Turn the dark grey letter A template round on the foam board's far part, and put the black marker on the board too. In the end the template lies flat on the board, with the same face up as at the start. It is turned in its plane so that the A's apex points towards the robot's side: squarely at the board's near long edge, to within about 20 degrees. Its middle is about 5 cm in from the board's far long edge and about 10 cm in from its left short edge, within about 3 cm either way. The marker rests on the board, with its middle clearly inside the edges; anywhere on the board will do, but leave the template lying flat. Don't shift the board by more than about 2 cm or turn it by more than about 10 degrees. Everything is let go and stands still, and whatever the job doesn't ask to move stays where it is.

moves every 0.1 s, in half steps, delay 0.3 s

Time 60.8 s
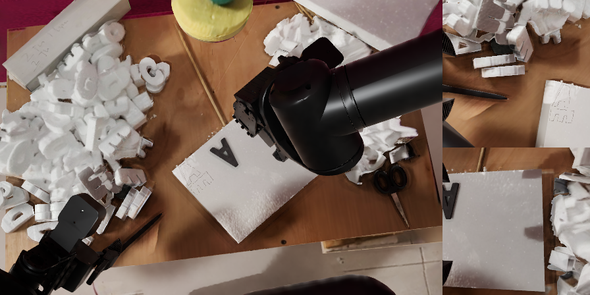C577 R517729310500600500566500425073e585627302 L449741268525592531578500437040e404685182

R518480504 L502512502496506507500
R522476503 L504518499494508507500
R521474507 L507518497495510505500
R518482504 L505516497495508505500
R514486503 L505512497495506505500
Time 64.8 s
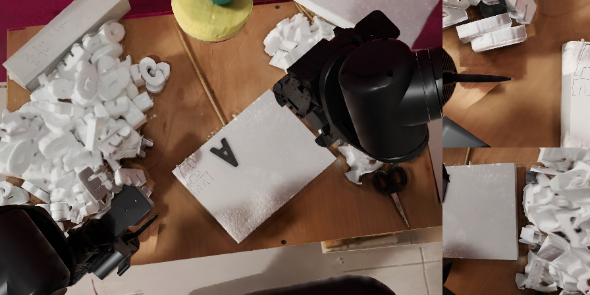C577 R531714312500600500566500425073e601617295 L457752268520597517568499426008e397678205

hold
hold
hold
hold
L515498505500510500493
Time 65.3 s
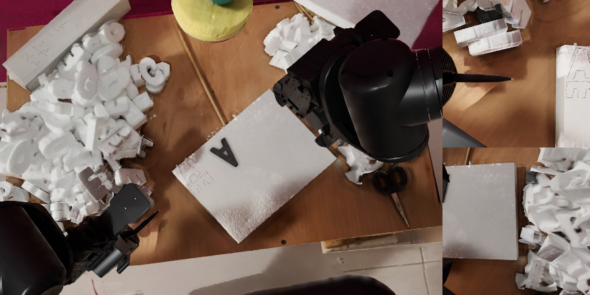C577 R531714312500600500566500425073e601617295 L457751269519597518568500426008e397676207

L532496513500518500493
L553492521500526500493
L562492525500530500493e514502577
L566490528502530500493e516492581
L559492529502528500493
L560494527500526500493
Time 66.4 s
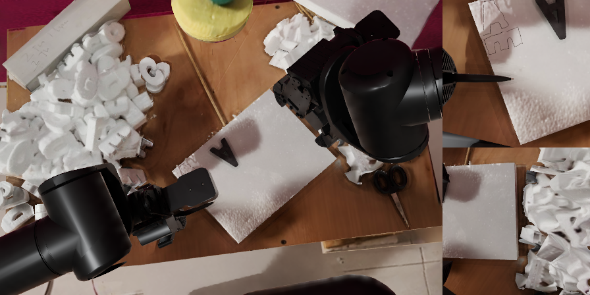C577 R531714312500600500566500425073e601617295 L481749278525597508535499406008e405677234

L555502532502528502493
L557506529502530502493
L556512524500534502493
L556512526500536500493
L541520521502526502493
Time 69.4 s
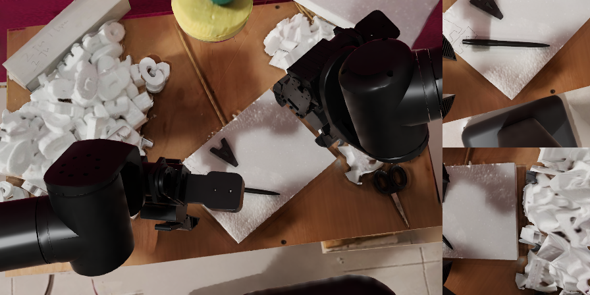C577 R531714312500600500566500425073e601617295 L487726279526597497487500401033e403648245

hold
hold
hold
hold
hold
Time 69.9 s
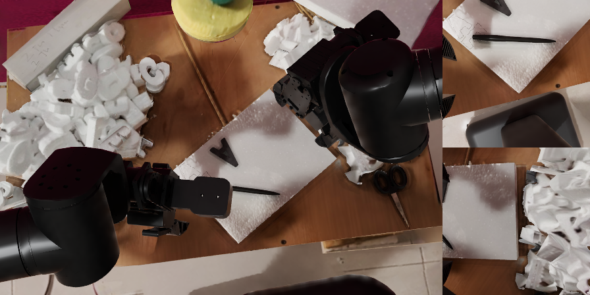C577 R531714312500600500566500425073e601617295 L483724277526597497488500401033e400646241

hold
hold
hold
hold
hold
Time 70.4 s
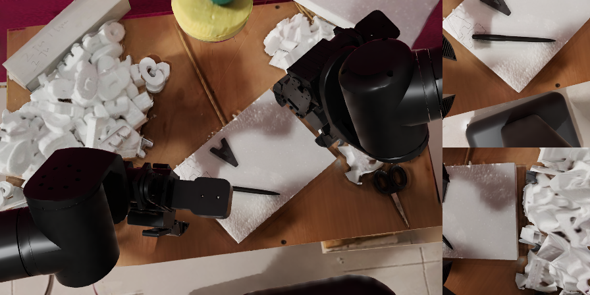C577 R531714312500600500566500425073e601617295 L483724277526597497487500401033e400646241

hold
hold
hold
hold
hold
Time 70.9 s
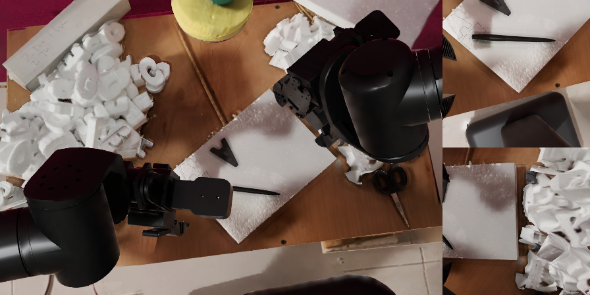C577 R531714312500600500566500425073e601617295 L483724277525597497487500401033e400646241

done
